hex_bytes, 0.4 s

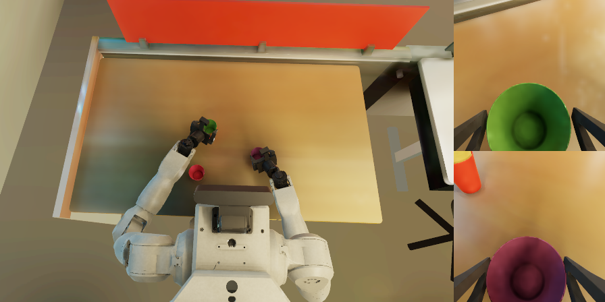R 176 1334 405, -38 54 75, 90 0 45, 79. L -77 1299 539, 46 53 71, 84 0 -54, 88. Camera 1423, 1 95 30, 100 -1 0

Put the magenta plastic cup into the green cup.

A4F76175F8C07E179D2C08168057A27F87FA7FF000
